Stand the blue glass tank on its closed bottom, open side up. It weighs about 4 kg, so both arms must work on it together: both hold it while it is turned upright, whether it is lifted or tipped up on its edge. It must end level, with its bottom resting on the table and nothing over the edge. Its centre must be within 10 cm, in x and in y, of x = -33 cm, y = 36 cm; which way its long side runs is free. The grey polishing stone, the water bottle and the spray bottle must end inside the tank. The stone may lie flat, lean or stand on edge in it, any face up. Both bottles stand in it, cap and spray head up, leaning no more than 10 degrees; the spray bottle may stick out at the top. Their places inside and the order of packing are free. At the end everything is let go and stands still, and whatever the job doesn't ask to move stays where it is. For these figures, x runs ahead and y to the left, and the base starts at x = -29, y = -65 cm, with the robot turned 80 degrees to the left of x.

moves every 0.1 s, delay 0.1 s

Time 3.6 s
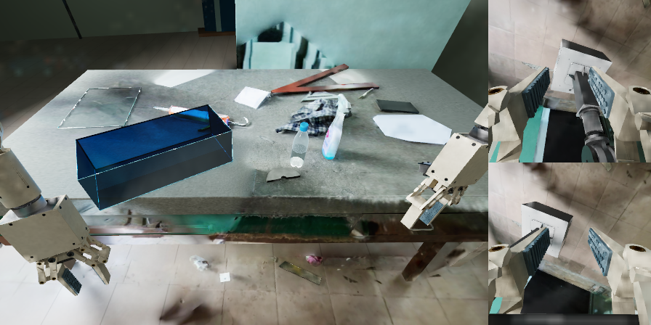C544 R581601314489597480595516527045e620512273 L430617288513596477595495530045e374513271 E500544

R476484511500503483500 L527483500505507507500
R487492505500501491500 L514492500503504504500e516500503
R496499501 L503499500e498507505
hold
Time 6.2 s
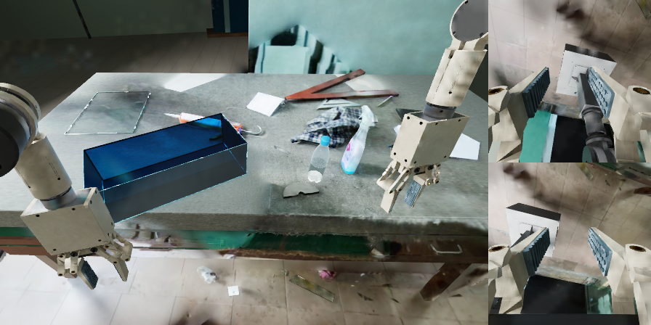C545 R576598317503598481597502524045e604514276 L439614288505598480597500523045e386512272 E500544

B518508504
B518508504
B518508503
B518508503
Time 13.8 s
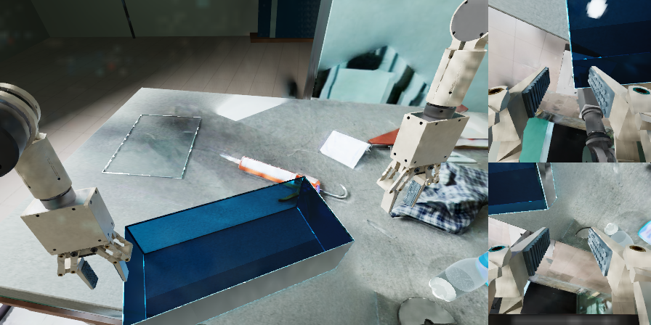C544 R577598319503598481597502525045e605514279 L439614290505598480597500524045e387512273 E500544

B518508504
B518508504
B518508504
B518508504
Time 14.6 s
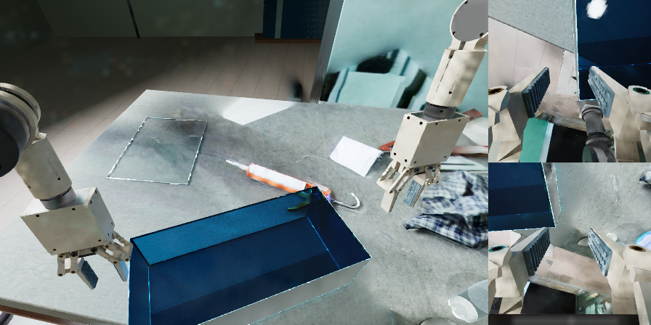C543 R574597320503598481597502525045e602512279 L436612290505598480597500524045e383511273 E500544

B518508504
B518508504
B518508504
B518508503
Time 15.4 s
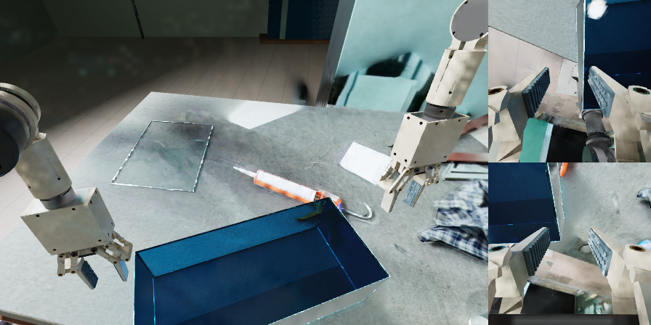C544 R572598323503598481597502524045e600513282 L435613294505598480597500523045e382512278 E500544

B519508504
B519508504
B518508504
B518508504
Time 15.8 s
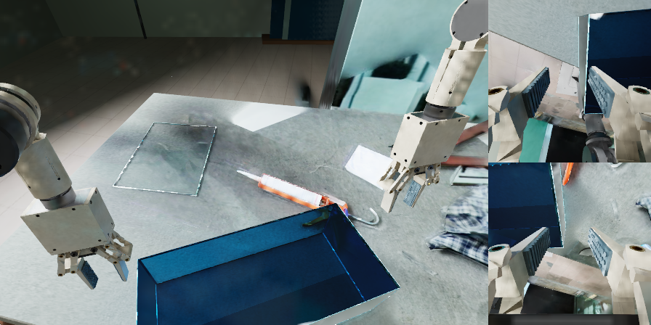C544 R575597322503598481597502525045e603513281 L437613291505598480597500524045e385511274 E500544

B518508504
B518508504
B519508504
B519508504
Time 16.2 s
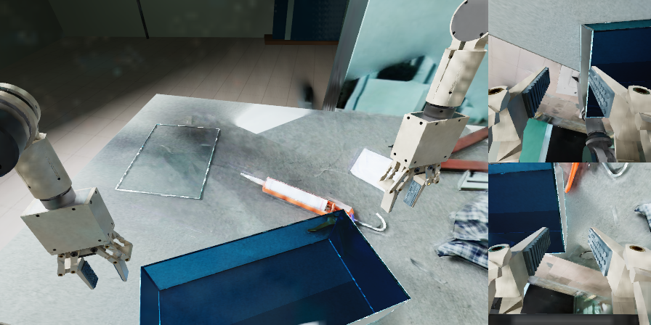C543 R576597320503598481597502525045e604513280 L438613291505598480597500524045e385511274 E500544

B519508504
B519508504
B518508503
B518508503
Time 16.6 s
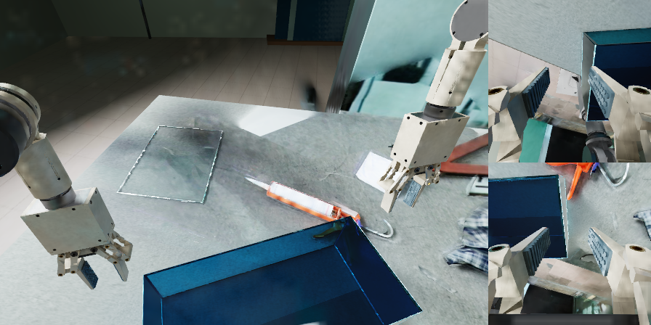C544 R574596319503598481596502526045e603511279 L437612288505598480597500525045e385510270 E500544

B518508504
B518508504
B518508504
B519508504
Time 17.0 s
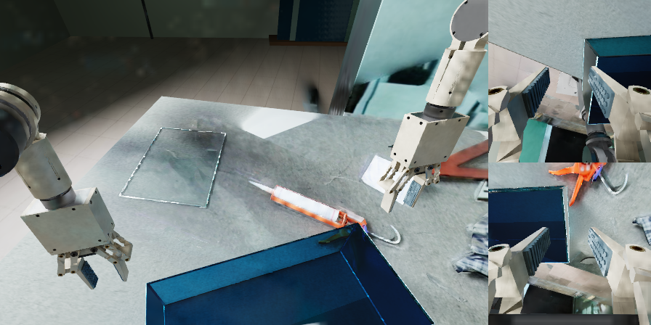C543 R574595320502598481597502522045e600511278 L435611293505598480598500521045e382509278 E500544

B519508504
B519508504
B519508504
B518508504
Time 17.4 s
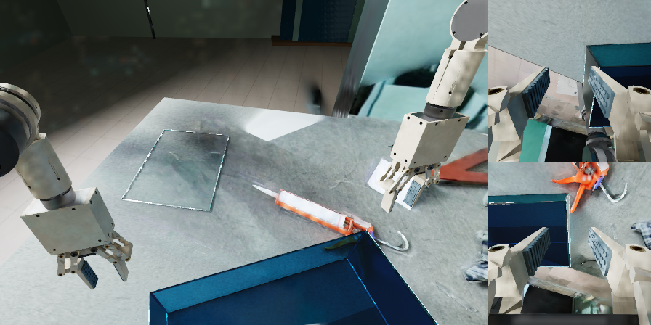C544 R575595317502598481597502523045e602511276 L436611290505598480597500522045e383510274 E500544

B518508504
B518508503
B518508504
B519508504
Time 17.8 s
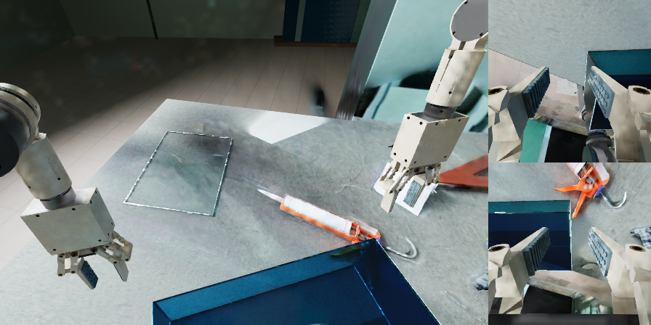C543 R575596321503598481597502524045e602512280 L437612292505598480597500523045e384511276 E500544

B519508504
B514506503
B509504502
B505502501
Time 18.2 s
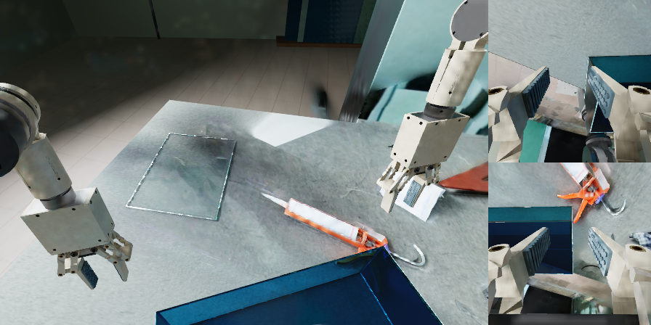C544 R576594321503598481597502525045e604510281 L439610291505598480597500524045e386508274 E500544

hold
hold
hold
hold
E428625
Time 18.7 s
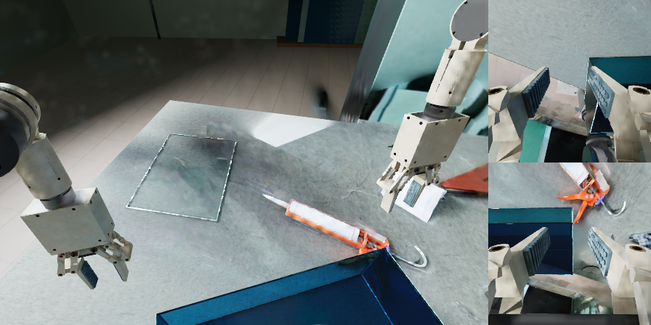C544 R576594321503598481597502525045e604510280 L439610291505598480597500524045e386508274 E496550

E428625
E474580
E499521
hold
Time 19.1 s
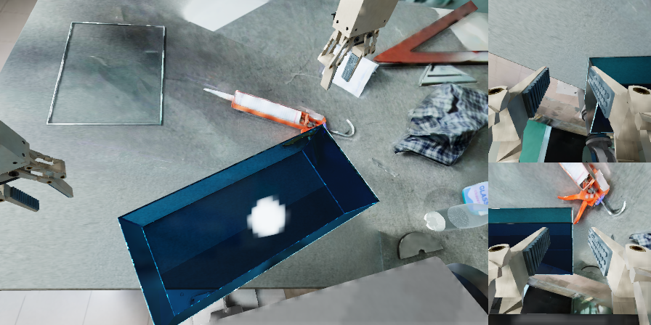C567 R557591335507598482588502547045e593507302 L430607274510598482589500546045e382505246 E486568

hold
L502503500498500499500e501504504
L508512502495499498500e505515513
L516523503491499496500e511527523
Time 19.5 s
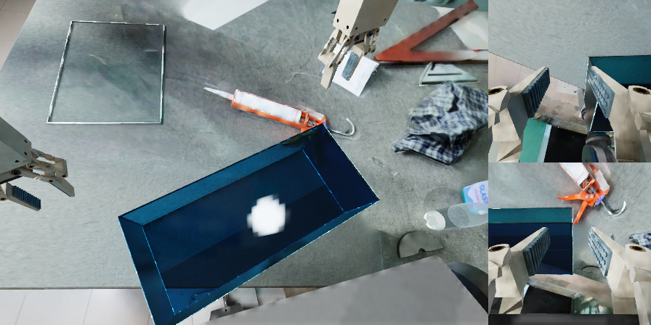C567 R557591335507598482588502547045e593506302 L431609275511597479588500547045e384510249 E486569

L524531501488499494500e516538529
L528536498486499494500e519546529
L529537495486500493500e521549526
L529534493488500493500e519546519
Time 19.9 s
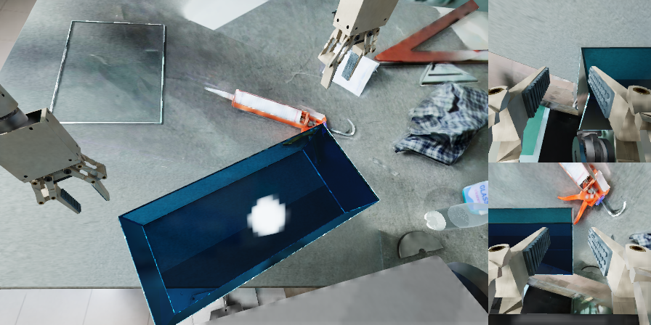C567 R557591335507598482588502547045e593506302 L443623274521589460588500548045e391525259 E486569

L524527492491500494500e516538513
L515517493494500496500e510523507
L505507497e504509503
hold
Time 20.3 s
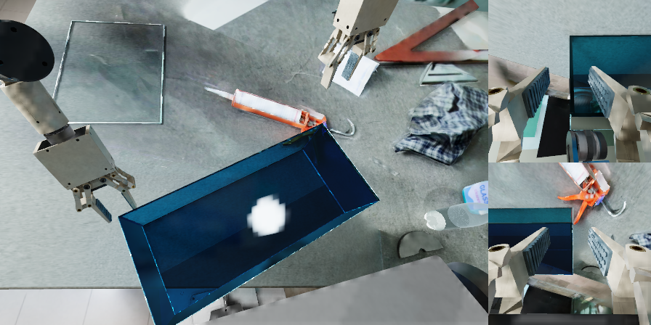C567 R557591335507598482588502547045e593507302 L450631272526584452588500548045e396537264 E486569

hold
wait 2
R500510502499500499500e497507504
R501535504496501497500e490524513
R502563502493500496500e485543520
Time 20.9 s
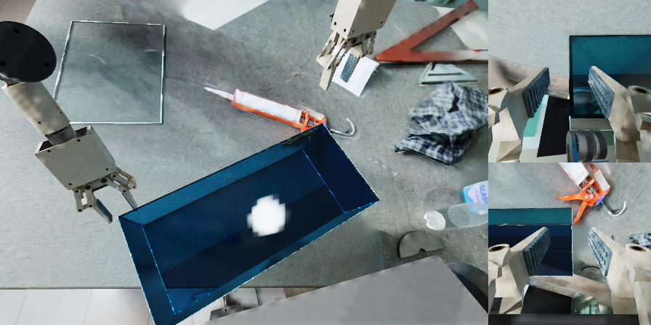C567 R557598336509597479589502546045e591513305 L450631272526584452588500548045e396538264 E486569

R504580498492499495500e482556521
R505583491491499494500e482560517
R505571487493498495500e485553511
R504545489496499497500e492532505
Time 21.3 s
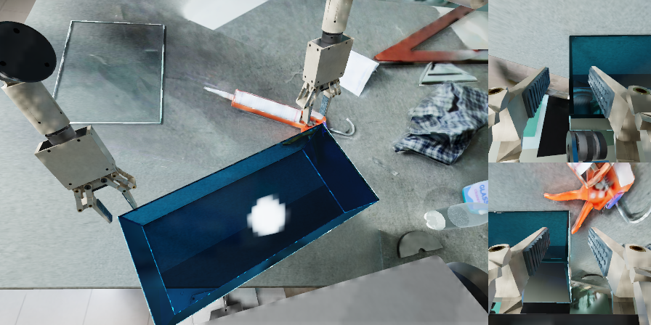C567 R559631334517593469588500548045e584533312 L450631272526584452588500548045e396538264 E486569

R502516495e497512501
R500503499
hold
hold
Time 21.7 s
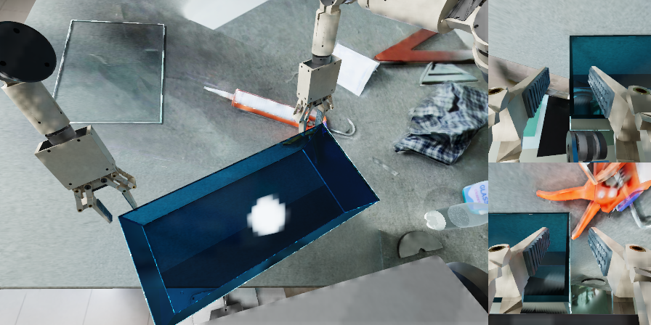C567 R559635332518593467588500548045e583539312 L450631272526584452588500548045e396538264 E486569

hold
R501501496498500500493 L502501497499500500493
R503502493497500499493 L504502495498500499493
R503503493497499499500 L504502495497500499495
R502503494 L504502495497500499500e492519501
R502502495498500499500 L504503495e489520501
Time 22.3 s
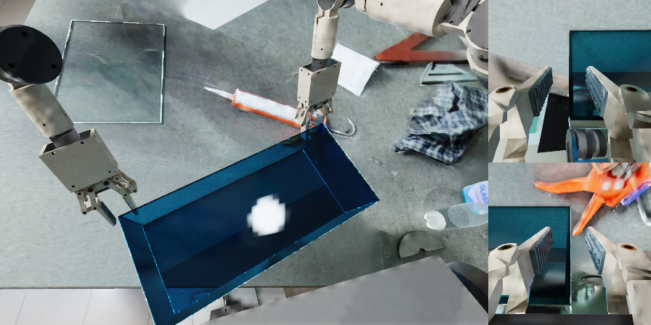C567 R560637329519591464587501549039e583541313 L451632270527582449588501547039e396541264 E486569

R503501495 L504503495498499498500
R502503495498500499500 L503502496
R501501498 L502501498
R501501498499500500480 L501500498498500500480e497510500
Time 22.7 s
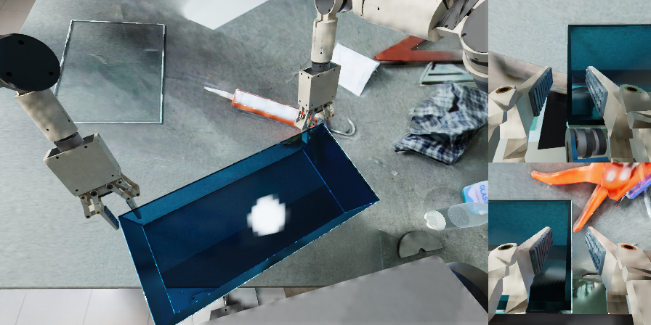C567 R561637328521590461588501548039e582542313 L453633268529581448588500548039e394546264 E486569

R502500497499500499480 L502500496498500499480e497513500
R502500497499500499488 L503501495498500499487
R501501497 L501500497
R501501497499500499500 L502501497499500499500
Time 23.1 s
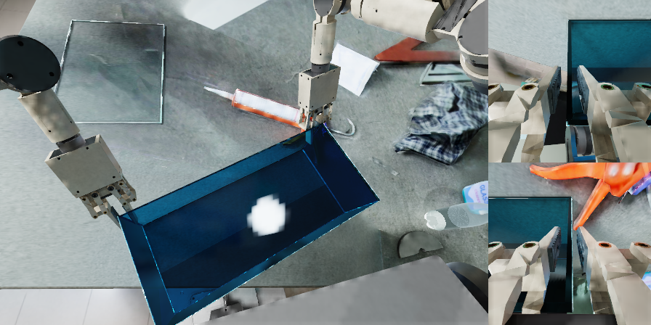C567 R562638326521589460588501548019e582542313 L453633267529579446588501548019e393548264 E486569

R502500498 L502501498
R501500498 L501500498
R501500498499500500500 L501500498499500499500e497508499
R502500498 L501500498e497510499
